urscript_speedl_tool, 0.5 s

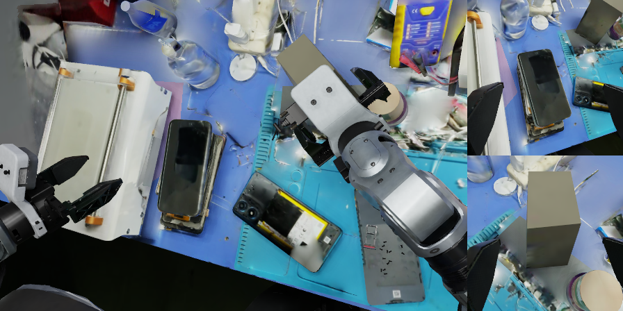R -144 596 173, -45 58 67, 83 1 55, 82. L -436 514 83, 48 66 57, 86 -25 -44, 82. Camera 718, -41 90 16, 91 42 0

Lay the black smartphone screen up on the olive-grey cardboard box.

speedl(in_tool([0.000, 0.000, 0.000, 0.00, 0.00, 0.00]), a=5) # right
rq_move(0) # right
speedl(in_tool([-0.074, 0.007, 0.085, 0.27, 0.09, -0.05]), a=5) # left
rq_move(0) # left
